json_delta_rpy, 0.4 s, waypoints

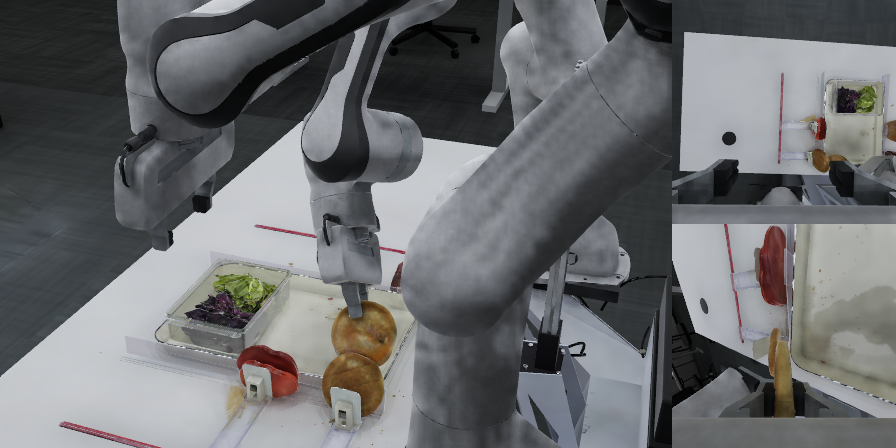R 193 82 121, -34 49 -80, 1 -85 -53, 13. L 324 305 345, 0 -1 -100, 1 -100 1, 78. Camera -132 1064 787, 30 -84 -46, -94 -34 0

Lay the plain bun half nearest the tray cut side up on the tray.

{"right": {"position": {"x": 19.8, "y": -22.6, "z": 12.4}, "rotation": {"roll": -14.2, "pitch": -8.4, "yaw": 19.8}, "grip": 0.16}, "left": {"grip": 1.00}}
